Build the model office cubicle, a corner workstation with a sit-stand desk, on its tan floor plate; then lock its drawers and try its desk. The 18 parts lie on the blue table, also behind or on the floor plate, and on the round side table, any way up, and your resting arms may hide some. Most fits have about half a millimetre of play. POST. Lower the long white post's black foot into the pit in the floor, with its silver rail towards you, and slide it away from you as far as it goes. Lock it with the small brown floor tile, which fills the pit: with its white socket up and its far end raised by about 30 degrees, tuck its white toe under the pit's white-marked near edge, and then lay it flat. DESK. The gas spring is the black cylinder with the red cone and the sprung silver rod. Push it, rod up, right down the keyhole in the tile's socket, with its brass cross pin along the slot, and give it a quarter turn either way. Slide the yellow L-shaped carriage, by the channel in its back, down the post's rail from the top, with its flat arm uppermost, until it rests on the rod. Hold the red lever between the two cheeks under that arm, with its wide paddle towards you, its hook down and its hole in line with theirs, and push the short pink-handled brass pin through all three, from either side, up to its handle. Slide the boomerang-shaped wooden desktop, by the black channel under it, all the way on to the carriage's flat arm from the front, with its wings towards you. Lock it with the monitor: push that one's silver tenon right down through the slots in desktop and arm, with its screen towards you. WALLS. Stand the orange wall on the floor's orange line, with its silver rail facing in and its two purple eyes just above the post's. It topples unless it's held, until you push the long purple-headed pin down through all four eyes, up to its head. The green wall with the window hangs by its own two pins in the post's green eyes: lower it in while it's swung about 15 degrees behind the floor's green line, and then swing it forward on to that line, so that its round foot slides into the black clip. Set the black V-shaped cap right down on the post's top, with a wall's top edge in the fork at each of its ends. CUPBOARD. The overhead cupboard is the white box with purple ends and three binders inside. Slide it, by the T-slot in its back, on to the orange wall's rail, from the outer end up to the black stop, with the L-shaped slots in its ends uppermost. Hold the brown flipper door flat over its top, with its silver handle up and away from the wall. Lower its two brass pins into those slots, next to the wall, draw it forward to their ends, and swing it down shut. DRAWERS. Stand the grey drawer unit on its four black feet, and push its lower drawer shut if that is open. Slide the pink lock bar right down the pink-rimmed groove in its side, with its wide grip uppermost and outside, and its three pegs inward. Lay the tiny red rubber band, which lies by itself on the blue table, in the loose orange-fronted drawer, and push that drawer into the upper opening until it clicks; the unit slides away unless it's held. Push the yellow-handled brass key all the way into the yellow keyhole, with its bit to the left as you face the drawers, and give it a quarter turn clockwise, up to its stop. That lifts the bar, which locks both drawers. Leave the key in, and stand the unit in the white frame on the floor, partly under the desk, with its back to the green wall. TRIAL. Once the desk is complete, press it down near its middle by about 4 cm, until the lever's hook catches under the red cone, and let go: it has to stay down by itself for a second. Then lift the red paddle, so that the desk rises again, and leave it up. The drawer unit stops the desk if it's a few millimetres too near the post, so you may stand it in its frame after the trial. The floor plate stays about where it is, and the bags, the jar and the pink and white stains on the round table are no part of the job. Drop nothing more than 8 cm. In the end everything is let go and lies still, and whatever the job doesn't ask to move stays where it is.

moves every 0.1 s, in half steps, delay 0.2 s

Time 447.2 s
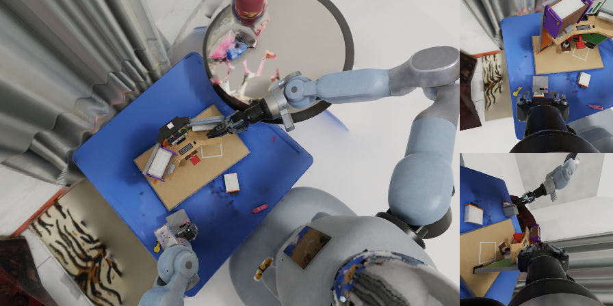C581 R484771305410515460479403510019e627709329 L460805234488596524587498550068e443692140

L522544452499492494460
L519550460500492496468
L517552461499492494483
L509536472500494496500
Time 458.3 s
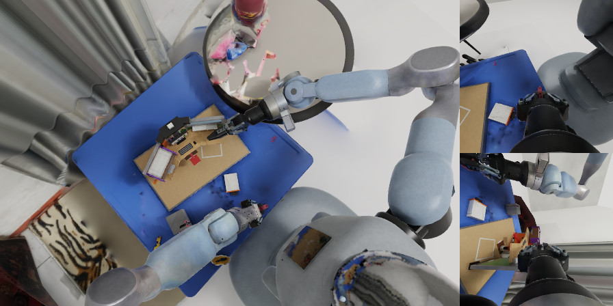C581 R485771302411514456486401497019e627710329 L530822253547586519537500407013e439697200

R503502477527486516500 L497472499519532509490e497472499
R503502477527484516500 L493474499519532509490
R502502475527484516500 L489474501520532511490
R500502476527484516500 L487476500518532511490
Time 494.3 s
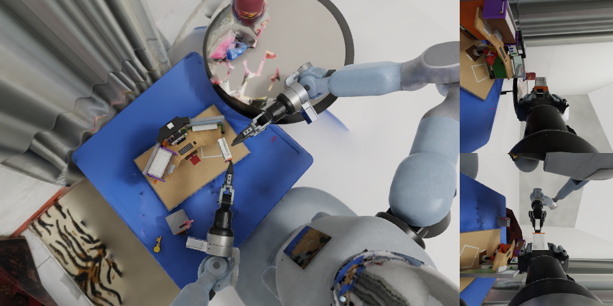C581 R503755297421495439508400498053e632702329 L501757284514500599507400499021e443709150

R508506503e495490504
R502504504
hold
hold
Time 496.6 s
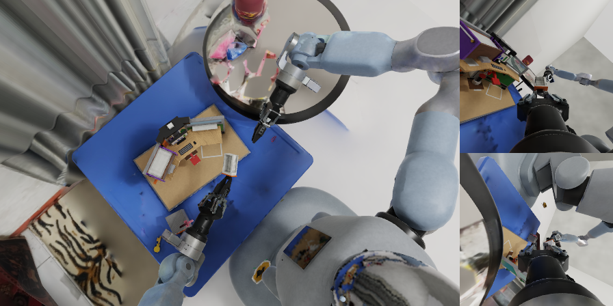C581 R519777302453541421509414450022e623695334 L500776274549509586561426473021e441702151

R512514501528476494500e475468512 L490532487506518532490e499496503
R512516501529476496500e473464513 L490532487506518532490e498498501
R512518503529476496500 L490532487506518532490
R512516503528476494500 L491530489506518532490
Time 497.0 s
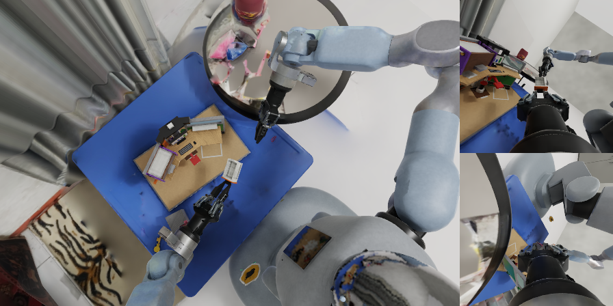C581 R522780303467556424514424437022e620691335 L499782271558517580571442461021e440701153

R513516500528476494500 L491530491508518532490
R511516499529474496500 L493530490508518532490
R513518500529476496500e467458509 L492530488506518532490
R511516499529476496500e462450509 L492528488508520532490
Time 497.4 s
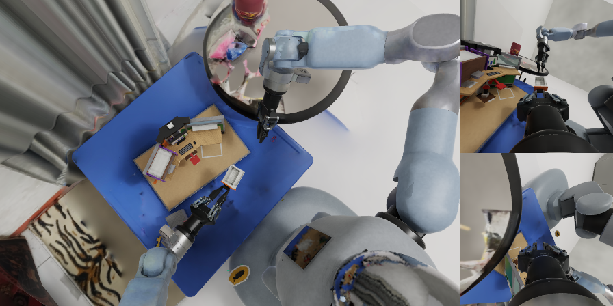C581 R525785304482573434523438425022e615686337 L498789268563528573577461449021e439700155

R516516501530474493500 L493526490508520532490
R514518502530474493500 L493528490506518532490e500496500
R513518500528476494500 L495526489506518532490e500498496
R513518500528476494500e451452503 L498522490508518532490
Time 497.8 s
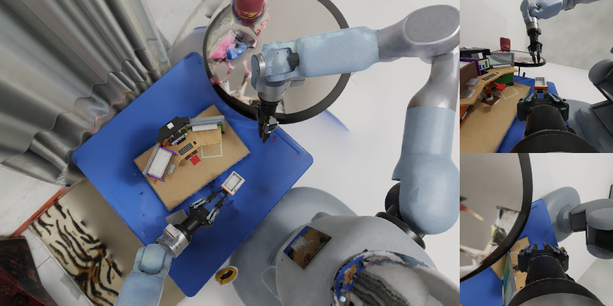C581 R528789305497587452536456418022e607678338 L496797264564541564575485435021e438697157

R516518501531474495500e436436499 L500512496506510517490
R516518501530474493500
R518518501528476494500
R519520502528476494500
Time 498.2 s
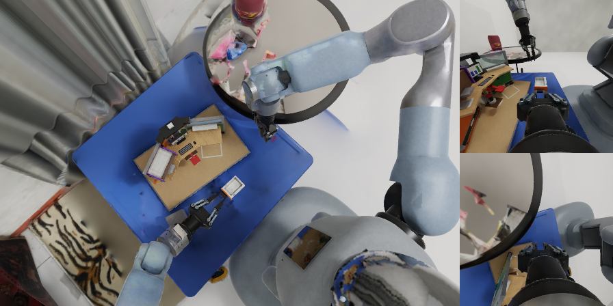C581 R530794307507596472549472417022e597669338 L495801263562550560570500428021e438697156

R520522504530476493500e406442477
R520522504530474493500e395446469
R520524506529474491500
R522528505527476492500
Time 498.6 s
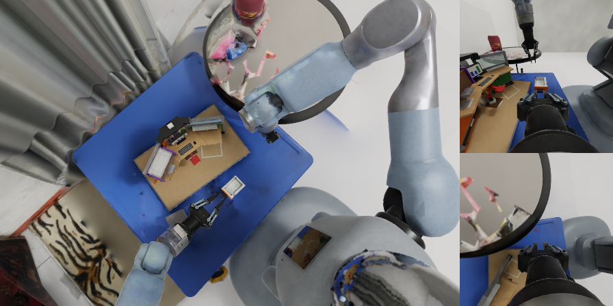C581 R533798308514599495562487422022e580659335 L496800263562550560569500428021e438697156

R523542507523480494500
R528550505517486494500e422514474
R526544504511490495500e438514476
R518536505503494497500
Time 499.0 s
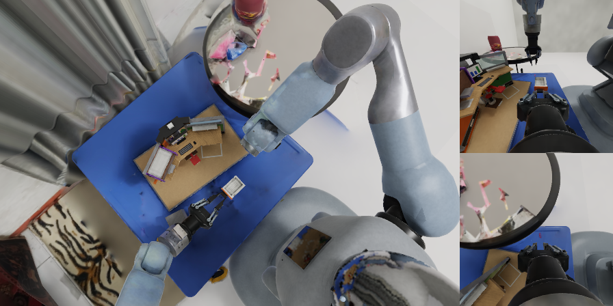C581 R535805310517597516573499431022e562656329 L496800263562550560569500428021e438697156

R511530506
R508526507e462504480
R504522505e454496471
R504516509
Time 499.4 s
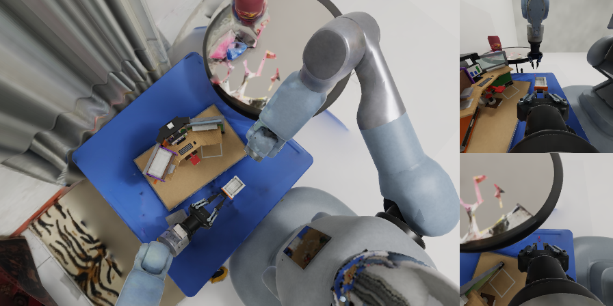C581 R539813311518597519575499434022e554659326 L496800263562550560569500428021e438697156

R502512508
R503514503e479504488
R503514503e475502485
R504512505
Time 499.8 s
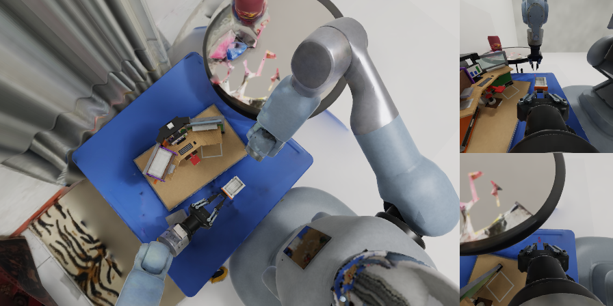C581 R539816312518597519575499434022e548659323 L496800263563550560569500428021e438697156

R503510503
R502506499
hold
hold
